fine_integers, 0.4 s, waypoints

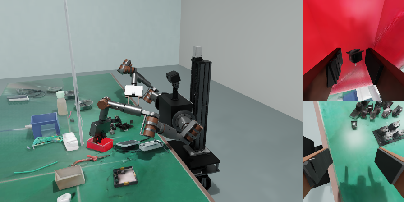R 398 -86 107, 20 55 -81, 95 -31 2, 72. L 745 325 30, 27 -3 -96, 72 67 18, 37. Base. Camera 877 1877 864, -29 -89 -34, -95 31 0
39843,-8625,10708,-21794,-15864,-7217,7184,74509,32476,3013,11809,26207,1166,3657,0,0,0

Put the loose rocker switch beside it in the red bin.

39843,-8625,10708,-21782,-15859,-7213,7178,74506,32478,3008,11808,26199,1184,4322,-1,0,-5
